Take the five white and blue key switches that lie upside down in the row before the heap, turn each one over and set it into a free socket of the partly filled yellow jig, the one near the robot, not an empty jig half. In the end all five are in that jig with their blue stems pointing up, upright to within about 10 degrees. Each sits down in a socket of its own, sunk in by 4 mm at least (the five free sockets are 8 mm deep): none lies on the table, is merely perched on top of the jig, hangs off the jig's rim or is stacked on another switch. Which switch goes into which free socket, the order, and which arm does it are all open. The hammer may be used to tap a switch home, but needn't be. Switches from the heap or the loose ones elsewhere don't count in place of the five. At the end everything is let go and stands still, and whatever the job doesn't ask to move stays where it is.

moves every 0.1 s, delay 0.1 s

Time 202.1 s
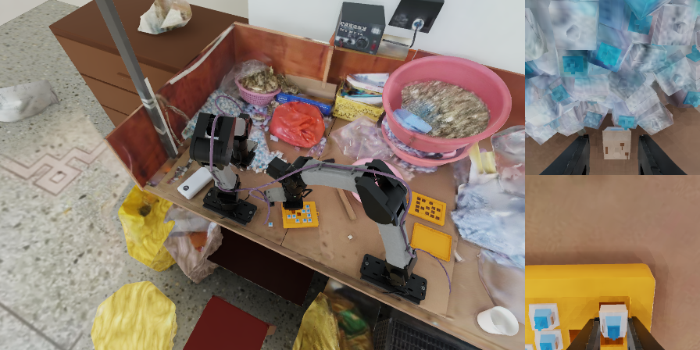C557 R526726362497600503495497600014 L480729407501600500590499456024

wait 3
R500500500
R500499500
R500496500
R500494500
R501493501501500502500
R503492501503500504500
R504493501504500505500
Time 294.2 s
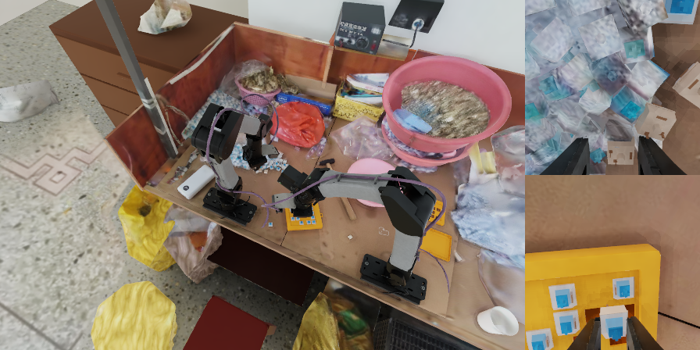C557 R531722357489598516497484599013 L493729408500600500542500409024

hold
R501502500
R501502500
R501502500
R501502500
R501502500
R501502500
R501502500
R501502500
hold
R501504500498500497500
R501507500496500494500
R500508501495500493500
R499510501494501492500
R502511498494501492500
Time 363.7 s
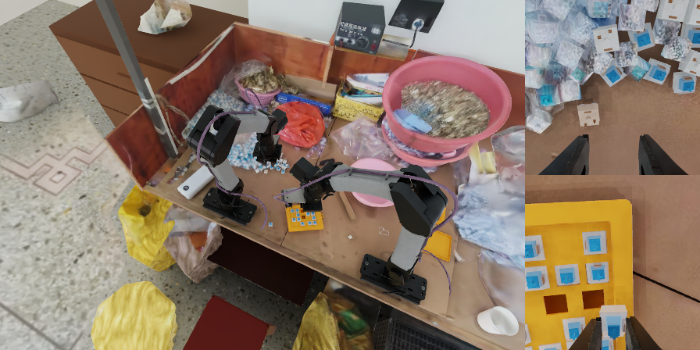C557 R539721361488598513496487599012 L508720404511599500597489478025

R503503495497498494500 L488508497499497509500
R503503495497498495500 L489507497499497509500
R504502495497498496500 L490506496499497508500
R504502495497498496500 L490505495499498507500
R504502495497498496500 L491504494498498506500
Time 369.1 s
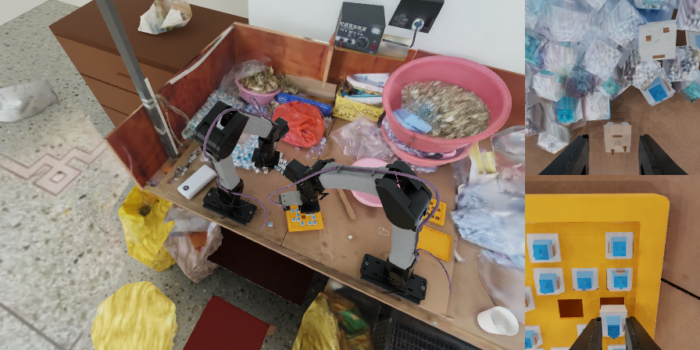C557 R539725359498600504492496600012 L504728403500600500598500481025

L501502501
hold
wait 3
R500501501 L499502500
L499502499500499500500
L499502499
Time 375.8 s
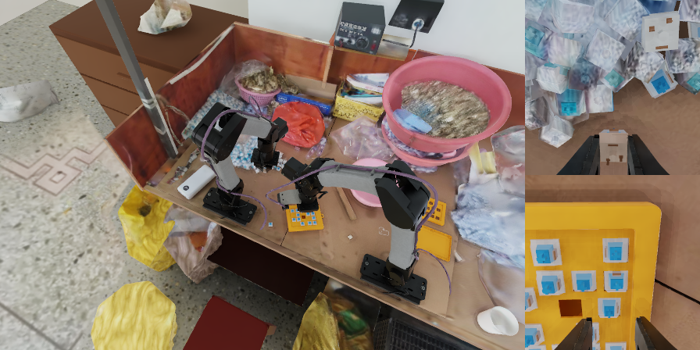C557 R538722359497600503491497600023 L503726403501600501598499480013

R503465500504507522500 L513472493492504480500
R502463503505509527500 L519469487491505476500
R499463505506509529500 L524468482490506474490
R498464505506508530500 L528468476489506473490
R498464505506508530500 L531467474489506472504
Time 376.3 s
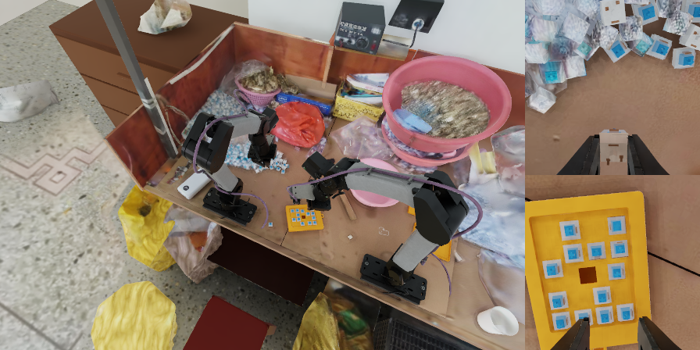C557 R543712357474596507503494600025 L506717400524597495595476479013

R500463505507508530500 L535466472489506472500
R500461505507508531500 L538464471489505471500
R501460505507507531500 L540463469489505471490
R502459505507507531500 L542463467489505470490
R503458505508507531500 L543463464488504471504
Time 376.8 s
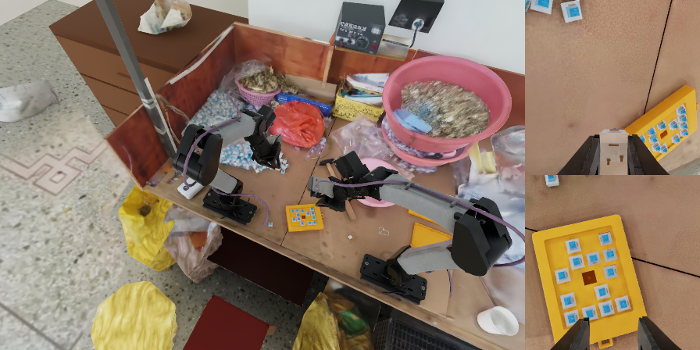C557 R548701356446583517518492598025 L516705391551585483581447476013

R504458503508507531500 L543465462487503471500
R505457503508506531500 L544465463486503471500
R506456503508506531500 L545463466486502471490
R507455503508506531500 L546461468486502471490
R507454502509506531500 L546459469487502470504
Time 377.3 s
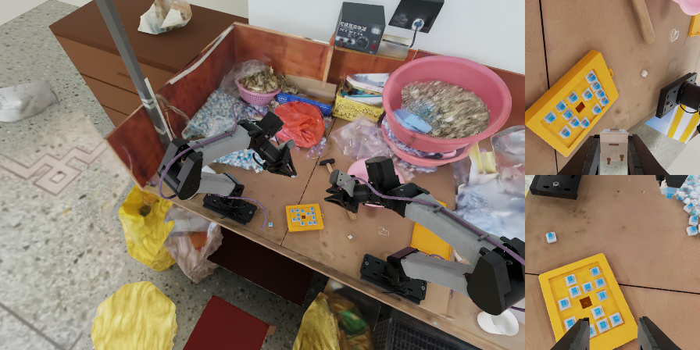C557 R555691355425559530534495594025 L529695376572563471560423479013

R505457502509504528500 L544458472488502471500
R503461502508503523500 L540458477489502473500
R500466502508501518500 L535460484491501476490
R500471502507501515500 L530462487493501478490
R501476502507501512500 L525466489494501480504
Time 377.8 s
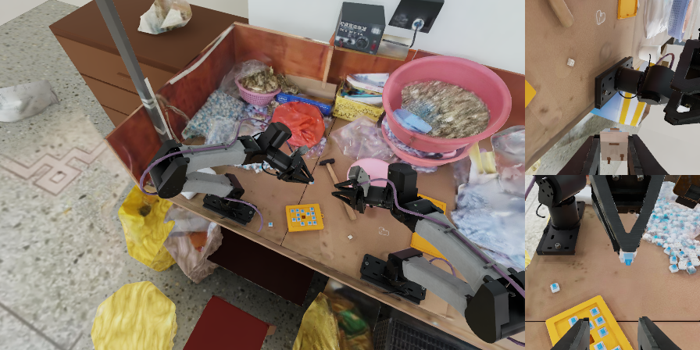C557 R558681355415536539542501591025 L542687364584540462538408488013

R501479503506501510500 L521469491496501482500
R501480503507501508500 L517474494497500484500
R501482503507501507500 L515477495498500486490
R501484503507501506500 L513480495498501488490
R501485503506501505500 L512482495498501489504
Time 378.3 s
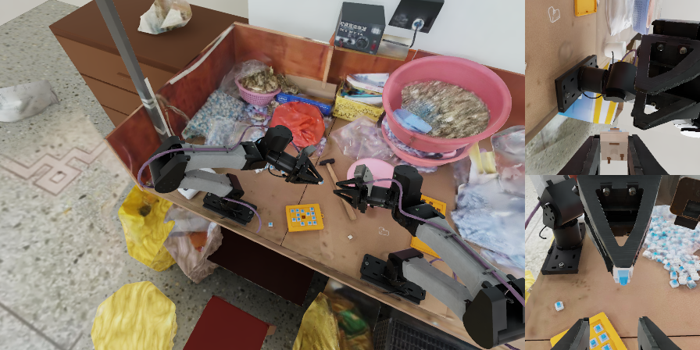C557 R559678355413528540543504590025 L547681361588525460525403493013

R501486503506501504500 L510483495498501489500
R501486503506501503500 L509484495499501490500
R501487503507501503500 L509484496499501490490
R501489503506501502500 L507485497500501491490
R501489503506501502500 L505488498500501492504
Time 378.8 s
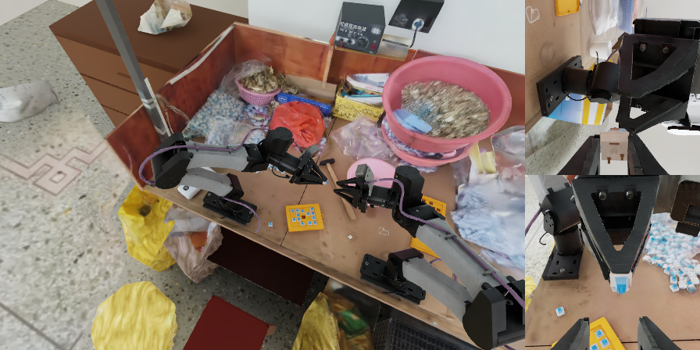C557 R559677355412526541543505590025 L549678359589520459519402495013

R501489503506501502500 L503490498500501494500
R501489503506501502500 L503491498500501494500
R501489503506501502500 L503492497500502495490
R501489503507501502500 L503492497500502495490
R501489503507501502500 L503492497500502495504
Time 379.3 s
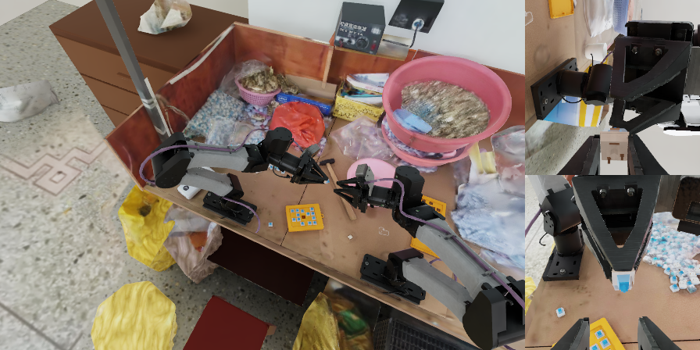C557 R559677355412526541544505590025 L550677359590518460517402496013

R501490503506500502500 L503492497500502495500
R501490503506501502500 L502492497500502495500
R501490503506501502500 L502492497500502495490
R501490503506501501500 L502492497500502495490
R501490503506501501500 L502492497500502495504
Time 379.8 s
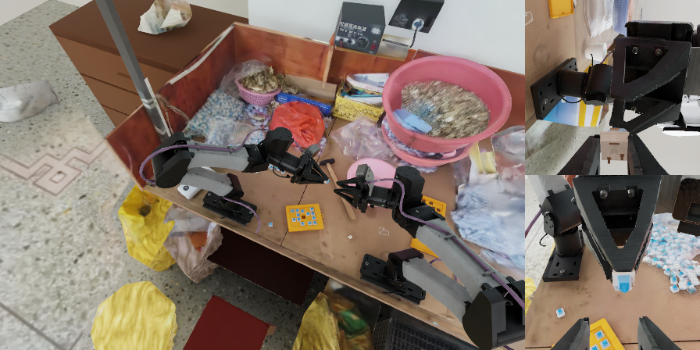C557 R559677355412525541544505590025 L550677359590517460517402496013

R501490503506500501500 L502492497501502495500
R501490503506501501500 L502492497501502495500
R501490503506501501500 L502493497501502495490
R501490503506501501500 L502493498500502496490
R501490503506501501500 L502494498500502496504
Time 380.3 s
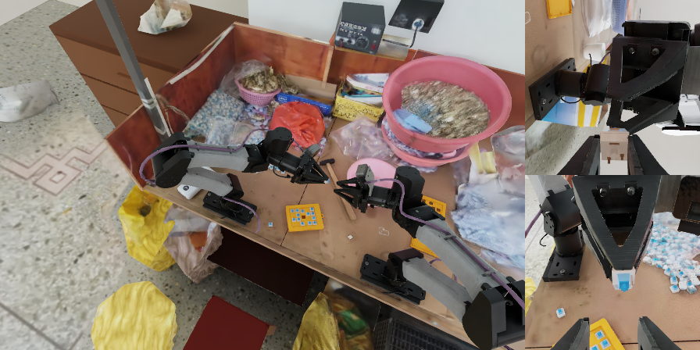C557 R559677355412525541543505590025 L550677359590517460516401496013

R501490503506501501500 L502494498500502496500
R501490503506501501500 L501494497501502496500
R501492503505501501500 L501494497501502496490
R501495503503501501500 L501494497501502496490
R501497502 L501494497501502496504
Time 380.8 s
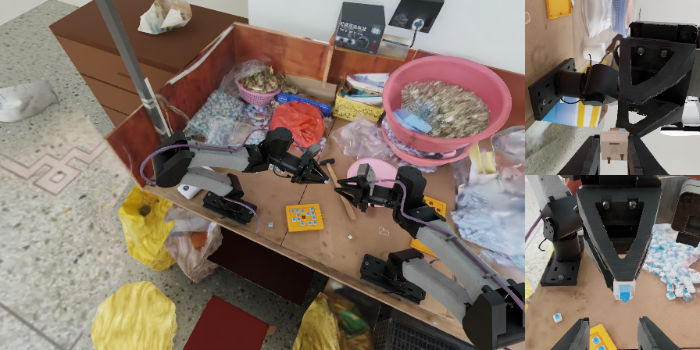C557 R559675355412523542543502590025 L550677359590517460516401496013

R501499502 L501494497501502496500
L501494497501502496500
L501494498501502496490
L501495498500501496490
L500496498500501497504
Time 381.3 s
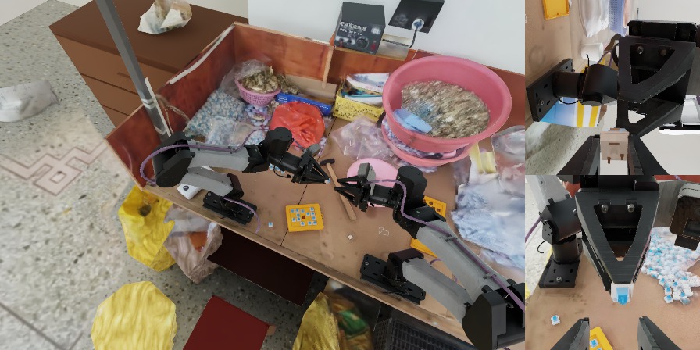C557 R559675355412522542544501590025 L551676359590515460515401495013

L500497498
L500496499
L500497499500501499490
L500497499
R496497503502500504500 L503493497498501495504
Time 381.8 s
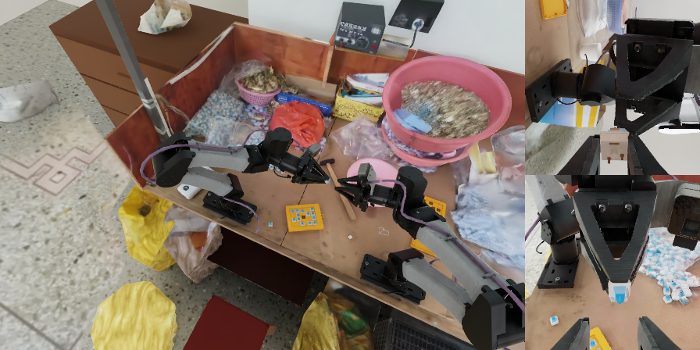C557 R559675355412522543544501590025 L551676359590515459514401495013

R492493505504500507500 L506489496496501491500
R489490506505500509500 L507487496495501489500
R488486507506500510500 L507484497495500488490
R491486506505500508500 L505482499497499489490
R495487504505500505500 L504483500499499491504
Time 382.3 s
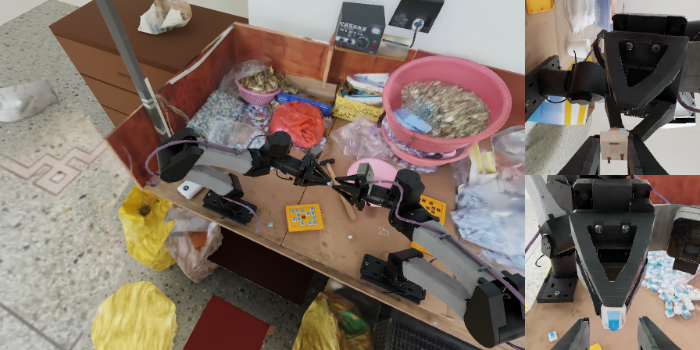C557 R557674357411514543544502590025 L552676357590507457508400500013

R497490502503500503500 L502487502500499493500
R498493500503500502500 L502492502500499496500
R498496500 L501495502499499498490
R498498500 L501497502
R498498500 L501497502500499499504
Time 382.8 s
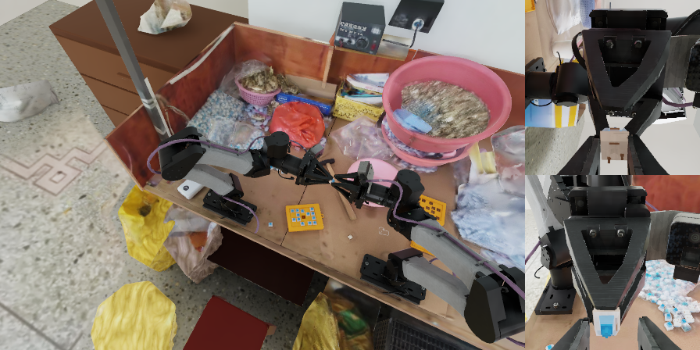C557 R556672358410510543544501590025 L553673357590502457502400500013

L501497502
L501497502
L501497502500499498490
L501497502500499498504
L501497502
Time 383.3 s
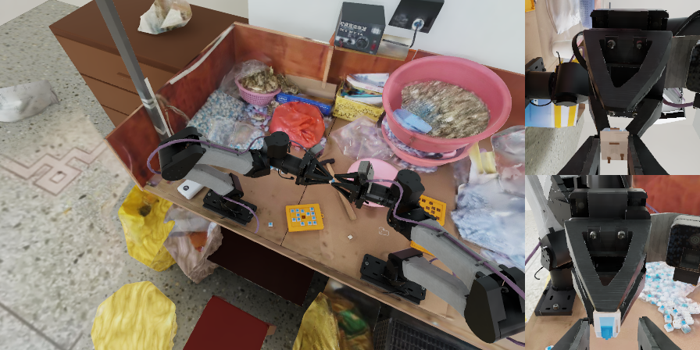C557 R556672358410509543544501590025 L553673357590502457502400501013

L501499502
L501500502500499500490
hold
L500500501500499500504
R500499499
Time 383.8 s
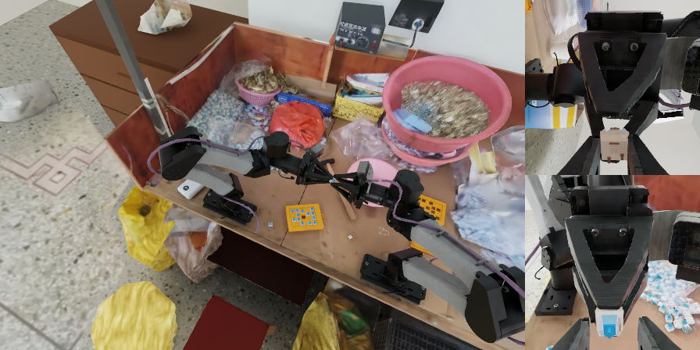C557 R556672358410509543544501590025 L553672357590501457501400500013

R499499499
R499499499500500500485 L500500501500500500490
R500499499500500500485
R501499499500500500492 L500500501500500500504
hold
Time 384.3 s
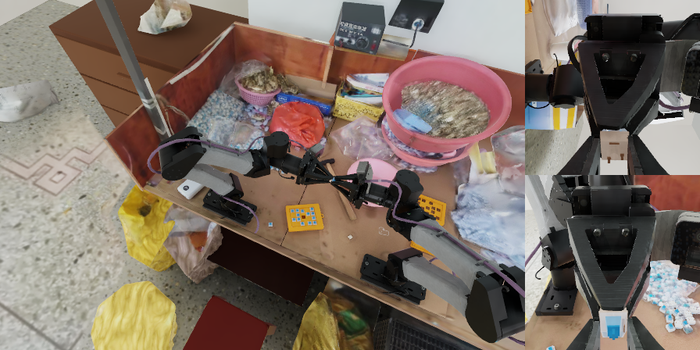C557 R556672357410509543544501590014 L553672357591501457501400500013

hold
L500500500500500500490
R501499499500500500505
L500500500500500500504
hold
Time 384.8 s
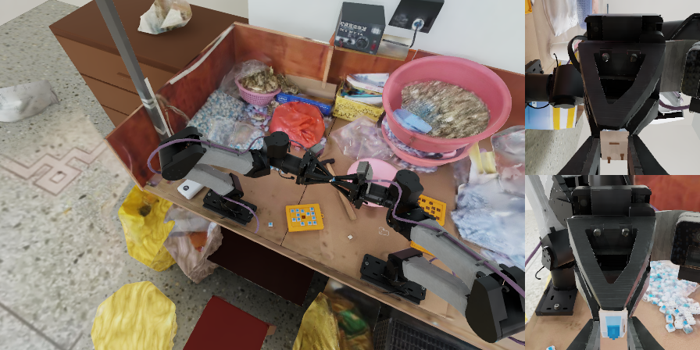C557 R556672357410509543544501590014 L553672357590501457501400500013

hold
L500500501500500500490
hold
L500501500500500500514
L500501500500500500512
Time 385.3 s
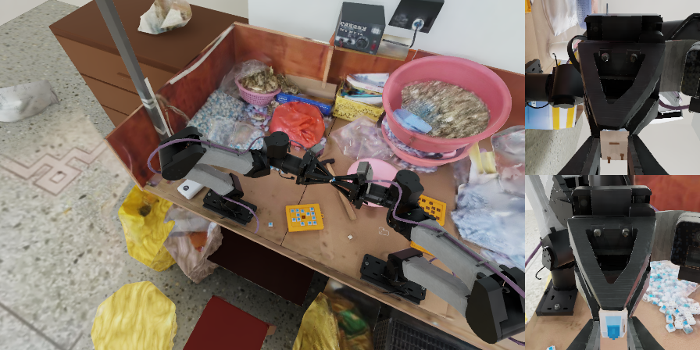C557 R556672357410509543544501590014 L553672357590501457501400500014

L500501500500500500509
hold
R500502501
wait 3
R500501500 L496500502
R502501499 L491500504
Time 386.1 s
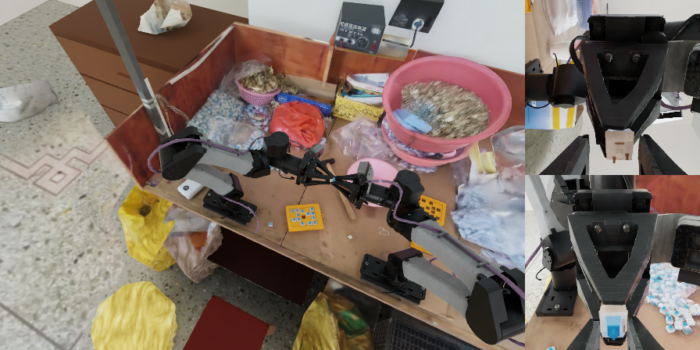C557 R556672357410509543544501590014 L553672357590501457501400501025

R499510498499498492500 L481500509502500504500
R495520497499496484500 L473500512504501508500
R493524497499494480500 L466504515506502514500
R492528497499494478500 L464511516507504519500
R494528496498495480500 L467514511505505520500
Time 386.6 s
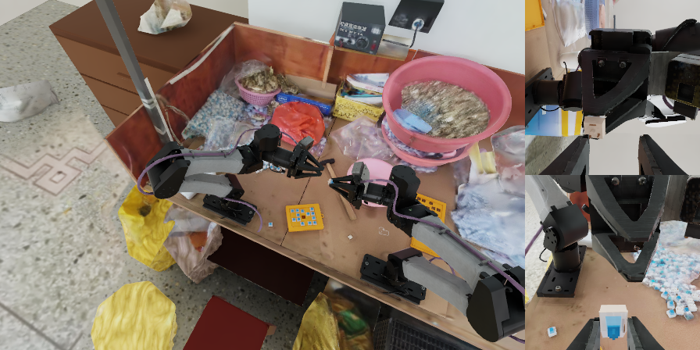C557 R554675357411521540541498591014 L545670365593506463505400495025

R495530495498495479500 L465521509504507522500
R495528496499495479500 L462525508503508523500
R496524497500495481500 L464520506503508519500
R496525497500495481500 L463521505502508518500
R496526498500495480500 L461521503503509518500
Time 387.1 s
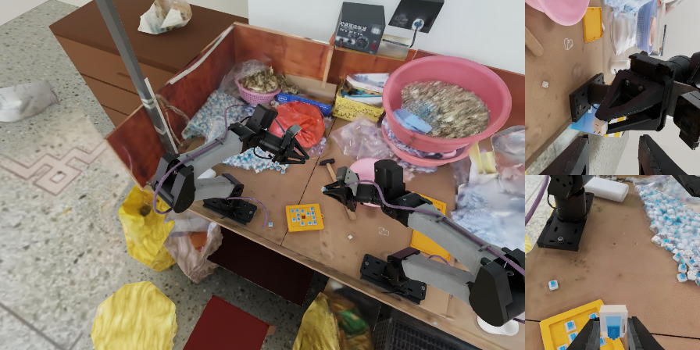C557 R551685356416543533533493594014 L535675377589532468529405487025

R496523498500495482500 L465514502503508514500
R497523498500495481500 L465512503505509514500
R497523498500495480500 L464513505506508516500
R497521498500495482500 L468511507505506515500
R497522498500495481500 L468511509506506516500
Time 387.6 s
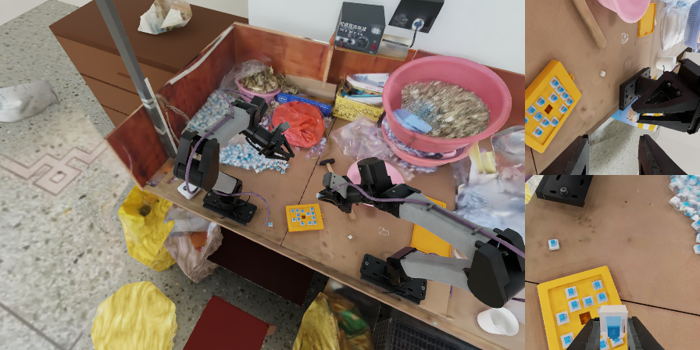C557 R548694355426562526525489596014 L524683386580551468547414480025

R498524498499495480500 L467512510505506517500
R497521498499495482500 L470510511504505516500
R497524498499494480500 L470510511504505516500
R497527497499494477500 L469509511503505516500
R496530497499493474500 L472506510502504515500
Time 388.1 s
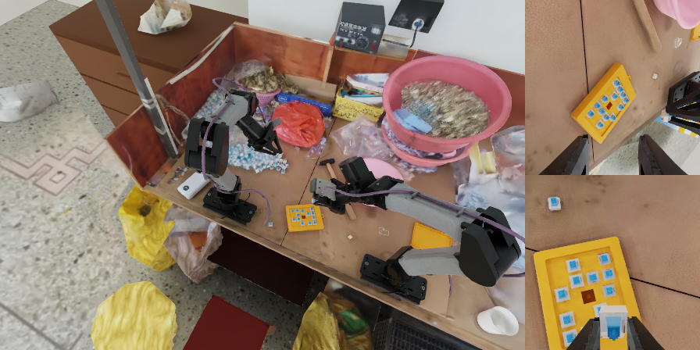C557 R546702355441578520516487598014 L514689396568568473562427470025

R497532497499493473500 L475505507501503513500
R500531497498493473500 L481502500499503510500
R501529497498494475500 L485499496498503507500
R503523497499495479500 L490496493497502505500
R504519496499495482500 L493494491496502503500
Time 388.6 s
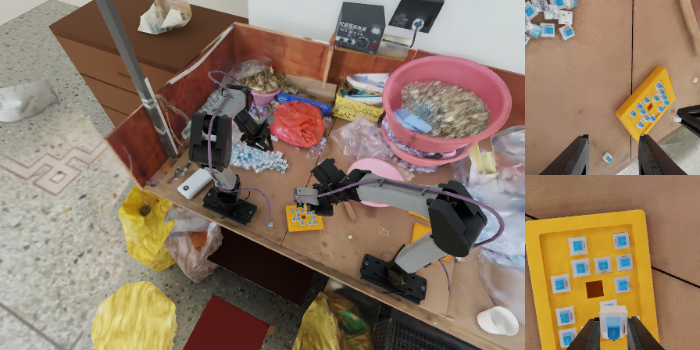C557 R541713354465593513503487599014 L507692402558578478570438465025

R505516496499496485500 L495493490495501502500
R503514497498496487500 L496492490495501501500
R503512496498496489500 L497492490494501501500
R503510496498496489500 L497492490494501501500
R503510495498496489500 L497492490494501501500
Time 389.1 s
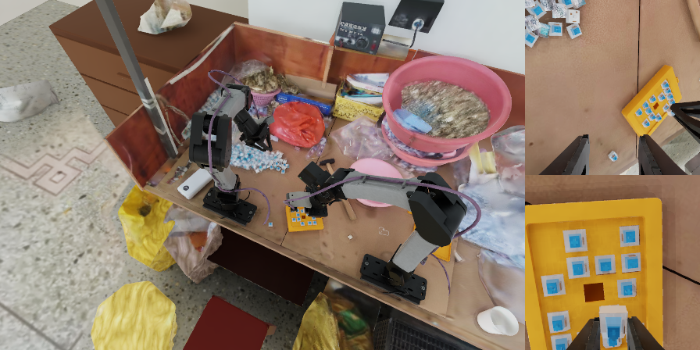C557 R540718355479597512498487599014 L506693402557579478571439464024

R503510494498496490500 L497493489494501501500
R503510494498497491500 L498493489495501501500
R504509494498497492500 L498492489495501501500
R504507495498498494500 L498492489494501500500
R504505496498498495500 L498492490494500500500
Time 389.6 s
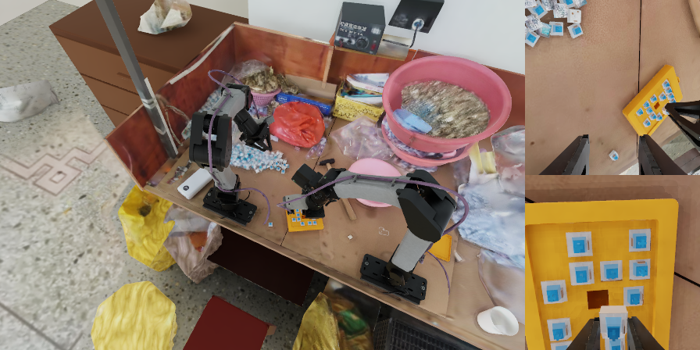C557 R539721354485598511494488599014 L506693402556580478571440464024

R504504495498498496500 L498492489494501500500
R504503495498498496500 L498492489494501500500
R504504495498498496500 L498492489494501500500
R504503495498498496500 L498492489494500500500
R503503495498498497500 L498492489494500500500
R503503495498498497500 L498493490495500500500
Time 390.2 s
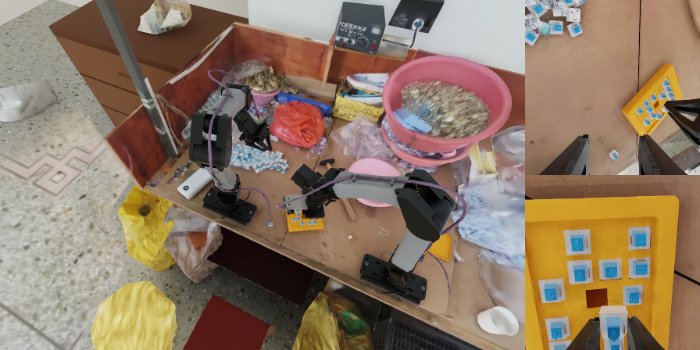C557 R540721355487598511494488599014 L506692402556579477571439464024

R503504495498498497500 L499494490495500500500
R503504495498498497500 L499494491495500500500
R503504495498498497500 L499494491495500500500
R503504495498498497500 L499494491495500500500
R503504495498498497500 L499494491495500500500
R503503495498498497500 L499494491495500500500
R502502496498499497500 L499494492496500500500
R501500498 L499496493497500500500
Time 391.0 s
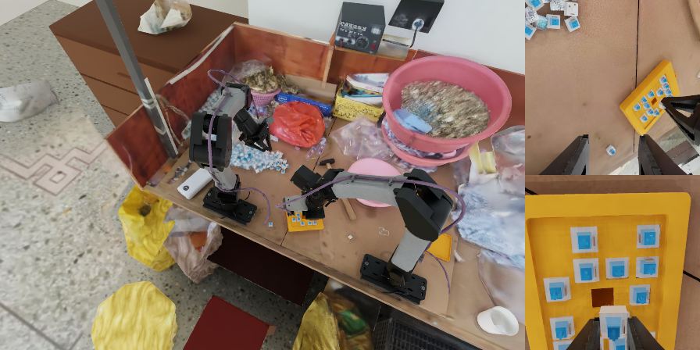C557 R540722354488599510493489599014 L505692401556579476571439465024

L500497496
L500498497
L500498498
L500498498
L500498498
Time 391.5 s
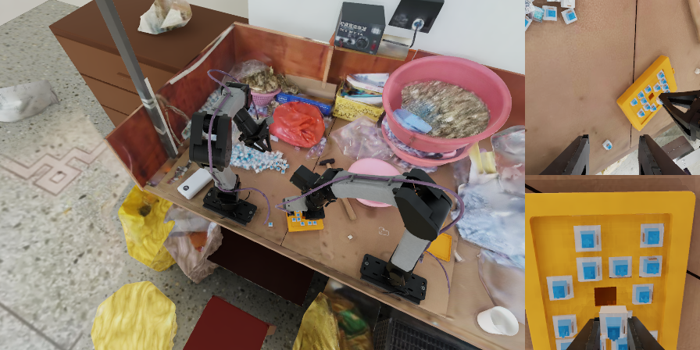C557 R540722353489599509493490599014 L505691400556579474571439466024

L501498499
hold
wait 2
R500503500498500498500
R500506500496500496500
R499508499495500495500
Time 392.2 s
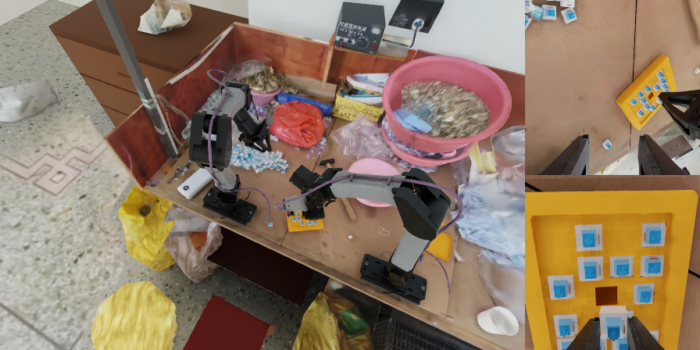C557 R540722353491599508493491599014 L505691400556579474571439466024

R500508497495500494500
R502506496496500495500
R502504496497500496500
R503502497498500498500
R503501498
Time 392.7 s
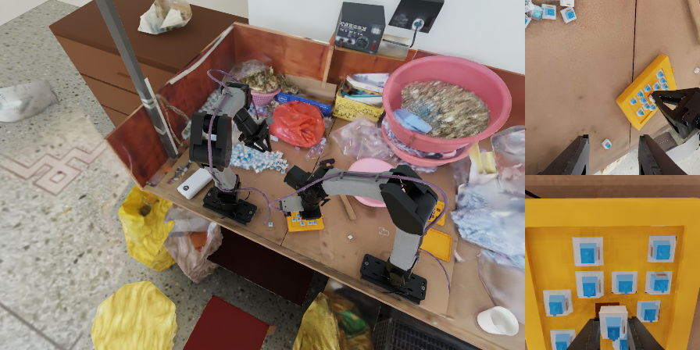C557 R539725353496600504491496600014 L505691400556579474571439466024

R502501498
R502501498
R502501498
R502501498
R502501498
R502501498
R502501498
R502501498
R502501499
R502501499
hold
hold
R502501499
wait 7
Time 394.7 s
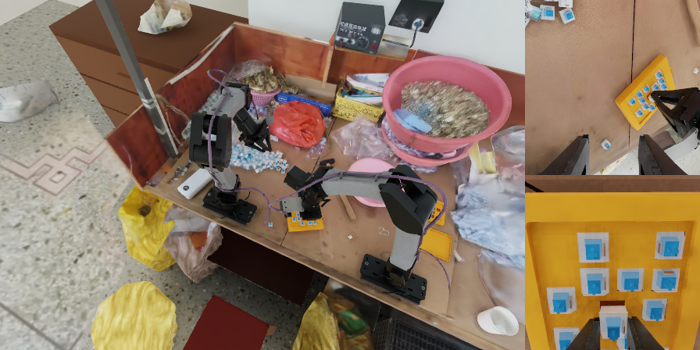C557 R540726353497600502491497600014 L505691400556579474571438466024

hold
R500501500500500499500
R501503499499500499500
R501503499
R501503500
R501503500
R501503500
R501503500
R501503500
R501502500
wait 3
R500500500
R499499501
R499498501
R498498502501500500500
R498498502
R498498502
R498498501
R497498501
R497498501
R497498501
R498498501
R497498501
R497498501
R497498501
R497498501
R497498501
R497498501
R497498501
